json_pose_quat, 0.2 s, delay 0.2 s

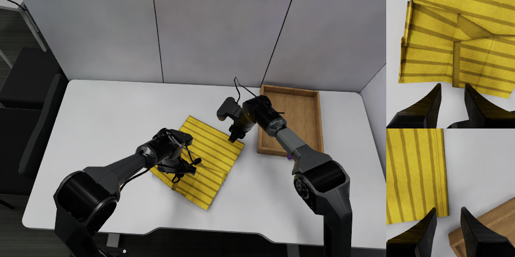R 446 -71 92, 22 11 -97, 85 -52 13, 33. L 280 130 88, 4 0 -100, -26 -97 -1, 32. Camera -50 50 960, 49 3 -87, 7 -100 0
{"right": {"position": [0.446, -0.071, 0.092], "rotation": [0.005, 0.862, 0.491, 0.123], "gripper": 0.033}, "left": {"position": [0.280, 0.130, 0.088], "rotation": [0.001, -0.991, 0.132, -0.018], "gripper": 0.032}}

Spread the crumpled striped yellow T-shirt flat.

{"right": {"position": [0.451, -0.064, 0.040], "rotation": [0.016, 0.847, 0.527, 0.065]}, "left": {"position": [0.276, 0.126, 0.056], "rotation": [0.003, -0.992, 0.127, 0.004]}}
